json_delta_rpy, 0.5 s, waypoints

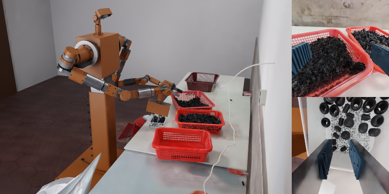R 369 107 49, -23 13 -97, 97 14 -21, 24. L 470 393 178, 93 1 -36, 1 -100 2, 88. Camera 954 -1673 916, -33 88 -34, 94 35 0

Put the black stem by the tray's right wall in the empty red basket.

{"right": {"position": {"x": 1.5, "y": -6.7, "z": -25.4}, "rotation": {"roll": 0.1, "pitch": 0.2, "yaw": 0.2}, "grip": 0.26}}
